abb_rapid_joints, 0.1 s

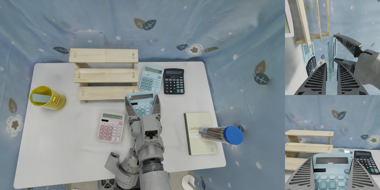R joints -68 -3 -30 -135 13 -52 -39, 515 -45 182, 87 2 -49, 2 -100 0, 116. L joints 83 -5 20 -85 -70 -5 -44, 412 -49 143, 91 -37 18, -20 -1 98, 33. Camera 393 -4 663, 27 -9 -96, -7 -99 8
T_ROB_R: MoveAbsJ [-68.4,-3.2,-30.4,-135.1,12.8,-52.2,-39.2], vmax, fine, tool0;
T_ROB_R: g_MoveTo 116.4;
T_ROB_L: MoveAbsJ [83.0,-4.9,19.7,-84.8,-69.8,-4.8,-44.4], vmax, fine, tool0;
T_ROB_L: g_MoveTo 33.0;

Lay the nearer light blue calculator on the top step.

T_ROB_R: g_MoveTo 106.1;
T_ROB_L: MoveAbsJ [82.3,-5.2,19.7,-84.5,-69.9,-4.8,-43.7], vmax, fine, tool0;
T_ROB_L: g_MoveTo 33.5;
